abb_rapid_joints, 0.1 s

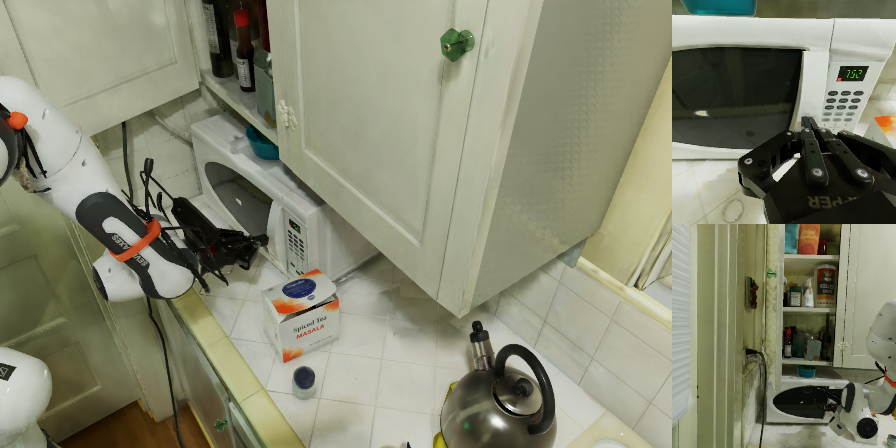R joints 20 6 -21 -150 -155 128 -9, 570 -85 151, 90 -36 -26, -37 -93 1, 0. Camera -120 -636 944, 67 36 -65, 47 -88 0
MoveAbsJ [19.5,6.1,-20.7,-150.0,-154.7,127.9,-8.9], vmax, fine, tool0;
g_MoveTo 0.3;

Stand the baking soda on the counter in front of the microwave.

MoveAbsJ [19.6,5.5,-20.8,-150.6,-154.6,127.7,-9.1], vmax, fine, tool0;
g_MoveTo 1.2;
